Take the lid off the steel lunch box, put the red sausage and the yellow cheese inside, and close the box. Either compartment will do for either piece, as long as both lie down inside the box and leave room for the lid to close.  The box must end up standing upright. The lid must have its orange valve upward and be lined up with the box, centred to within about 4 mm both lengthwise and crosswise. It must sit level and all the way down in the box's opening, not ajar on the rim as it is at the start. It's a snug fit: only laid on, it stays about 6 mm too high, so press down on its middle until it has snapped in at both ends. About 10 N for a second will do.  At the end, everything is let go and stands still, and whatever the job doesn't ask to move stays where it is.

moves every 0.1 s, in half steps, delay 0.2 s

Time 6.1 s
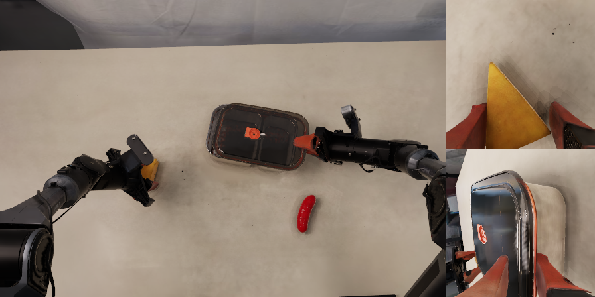C567 R546699335420550533549586490023 L455713318535590527563499422046

R500508500498500496494 L492506496502500504488
R500508500498500496494 L492506496500500504488
R498508500498500496504 L492506496500500504494
R498508500 L492506494500500504494
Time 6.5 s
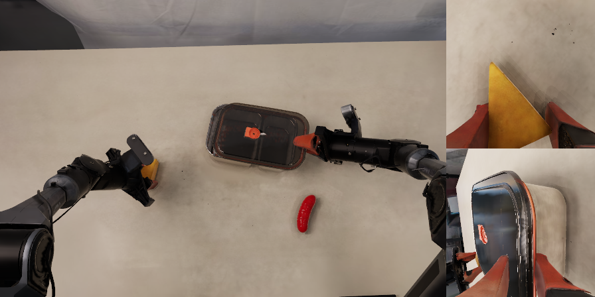C567 R546699335420550533549586490023 L455713318535589527563499422044

R496474500 L492488494502498504494
R494440500 L494470494502494502504
R484410499 L494446496502490502500
R476396501 L496428496502488502500
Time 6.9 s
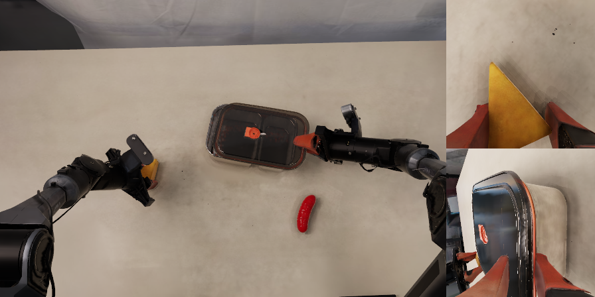C567 R546696336420550533550586489022 L454712318534590528564499424044

R466396502500500498504 L510418500502484502500
R458398502500500498504 L522412507504482502500
R468406501500500498504 L541420518504476500500
R480412497500500498504 L553430524504474500500
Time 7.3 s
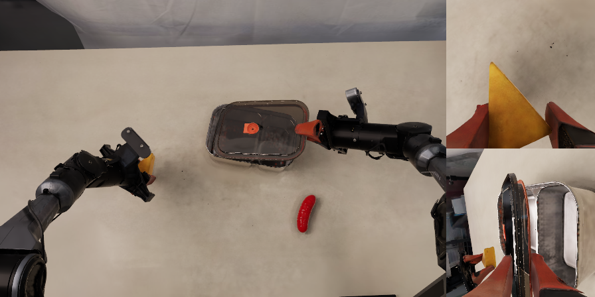C567 R543682337421551533550586489016 L455703318532590531570499429044

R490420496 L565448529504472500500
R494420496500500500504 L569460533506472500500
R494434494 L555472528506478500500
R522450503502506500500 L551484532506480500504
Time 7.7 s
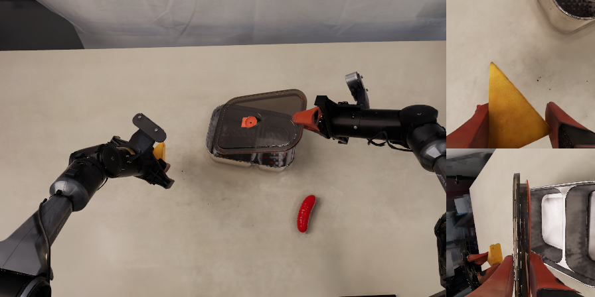C567 R540670337421552533551585488014 L466693321528590535579499439041

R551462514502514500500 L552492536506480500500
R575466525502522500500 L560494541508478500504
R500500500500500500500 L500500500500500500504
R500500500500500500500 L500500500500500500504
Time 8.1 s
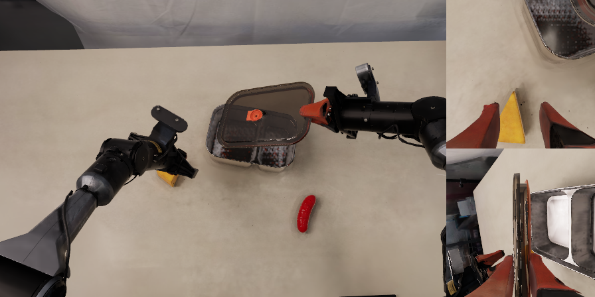C567 R546664339423552536551585485014 L477691325523590538587498450032

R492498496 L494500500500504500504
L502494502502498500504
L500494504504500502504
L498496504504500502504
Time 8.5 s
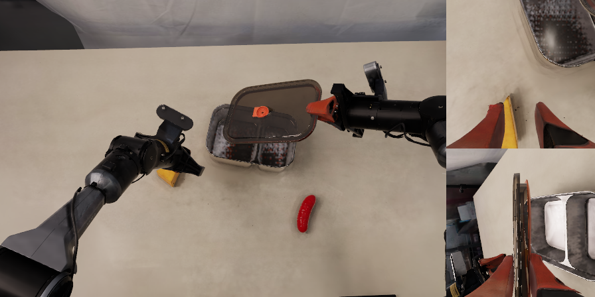C567 R546664339423552536551585485014 L477692325524590536587497450025

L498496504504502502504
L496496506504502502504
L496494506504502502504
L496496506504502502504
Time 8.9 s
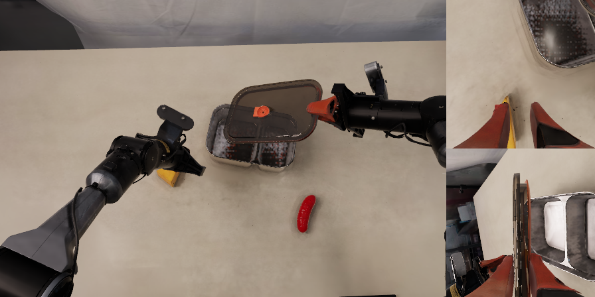C567 R546664339423552536551585485014 L478692325524590536587497451017

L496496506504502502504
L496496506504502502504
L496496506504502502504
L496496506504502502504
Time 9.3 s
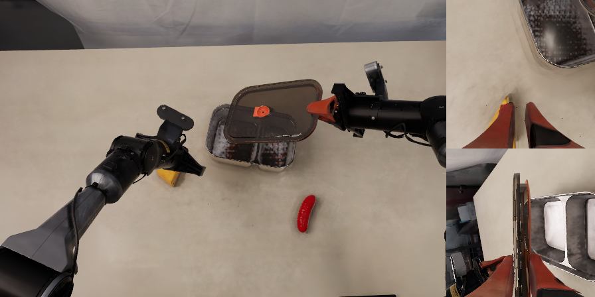C567 R546664339423552536551585485014 L478692325524590536587497451007

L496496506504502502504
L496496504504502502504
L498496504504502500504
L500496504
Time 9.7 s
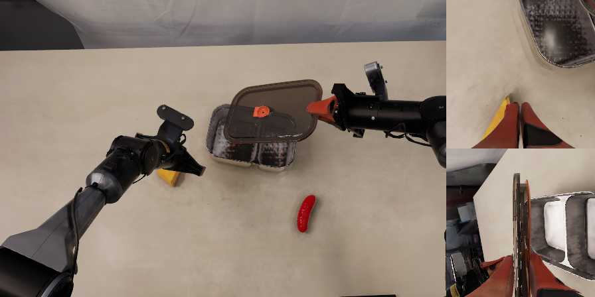C567 R546664339423552536551585485014 L477692325523590537587498451000

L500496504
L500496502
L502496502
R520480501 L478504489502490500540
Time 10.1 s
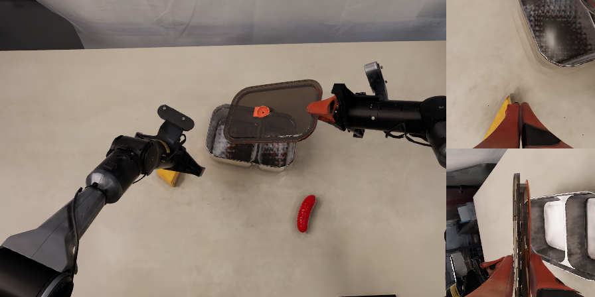C567 R546664339423552536551585485014 L477692325523590537586498449000

R542458502500502500500 L457512474502484502540
R546454502 L453512470504482500540
R560466503502510498500 L447512470504478500540
R572482501502518498500 L447510472506476500535
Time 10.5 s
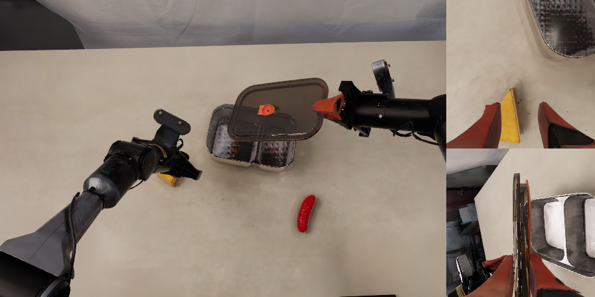C567 R551660339423552537550585483014 L473694321520591537589499454045

R578494503502522498500 L447510472506474502520
R584500504502524500500 L463504480506482500506
R586504504502524500500 L480498493504490500500
R584502504502524498500 L494494500504496498500
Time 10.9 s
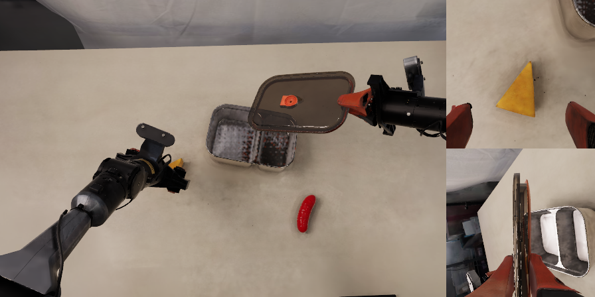C567 R563657340428552546548585478014 L465696317513591540594502465079

R586500506504526498500 L498494502
R588498508504526498500 L498494502
R586500508504526498500 L498494502
R588500510504528498500 L498494502
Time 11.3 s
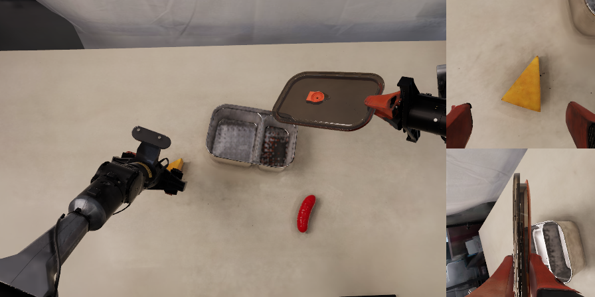C567 R576657339434552554544585473014 L465696316513590540594502465079

R588500510504528498500 L498494500
R584500510504526498500 L498496500
R560500509504518498500
R550500510504516498500
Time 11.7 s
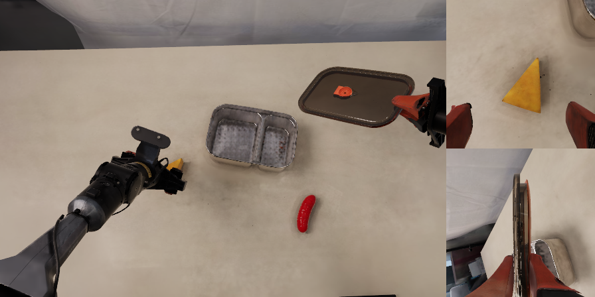C567 R589657340442552564540585467014 L465696317514590542594502466079

R546500510502514498500
R546500510502514498500
R544500512502512498500
R538502512502510498500
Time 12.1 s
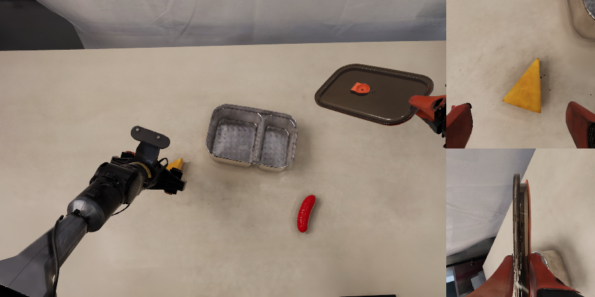C567 R598657340448551569537586464014 L465696317514590542594502466079

R534502511502510500500
R530504511502510500500
R529502513502510500500
R529502513502508498500
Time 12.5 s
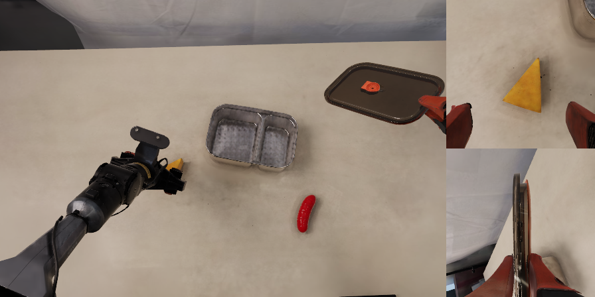C567 R601657340451551571536586464014 L465696317514590542594502466079

R528504511502508498500
R522504511500506500500
R516504511
R512502511
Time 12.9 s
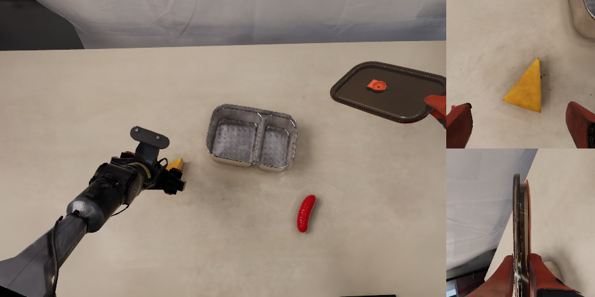C567 R604657340453551573535586463014 L465696317514590542594502466079

R510502510
R510502510
R510504510
R510504510
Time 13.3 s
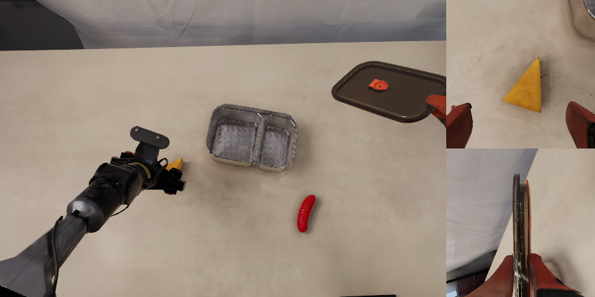C567 R605657340453551573535586462014 L465696317514590542594502466079

R510504510
R510502510
R510502508
R508502508
R506502506
R506502506
R506502506
R506502506
R506502506
R506502506
R504502504
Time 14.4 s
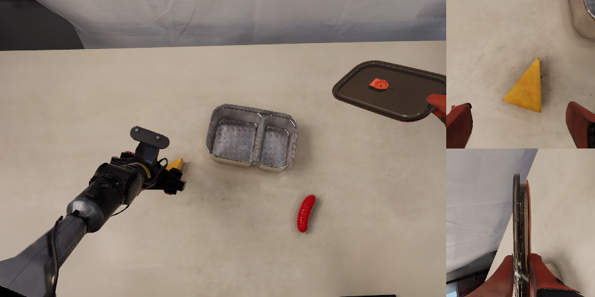C567 R605657341454551573535586462014 L465696317514590542594502466079

hold
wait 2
L502528506
L503552512
L503566514
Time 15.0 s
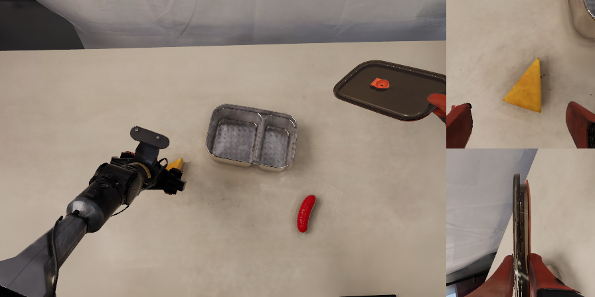C567 R606658341454551573535586462014 L465696317514590542594502466079

L504552508
L504544508498500500495
L504540508498502500495
L504542506
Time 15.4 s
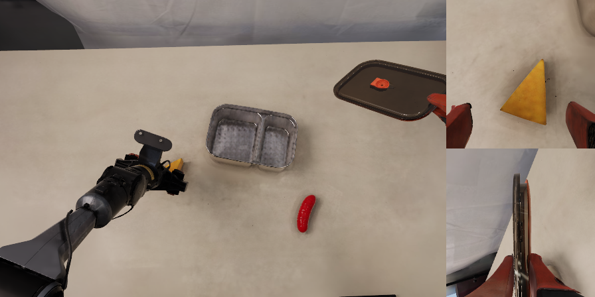C567 R606658341454551573534586462014 L465703319514589543594502466078

L502540504
L500534502
L500532502
L500530502
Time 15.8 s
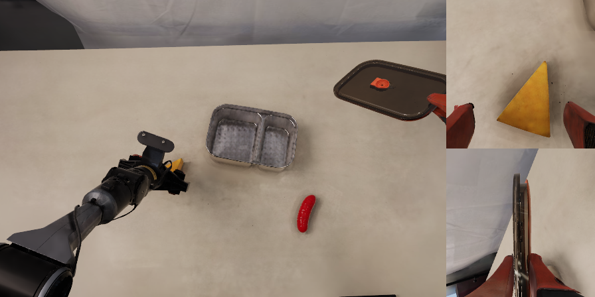C567 R606657341454551573534586462014 L466708320514589543594501466076

L502530502
L502530500
L500524500496500500494
L500518498496500500494
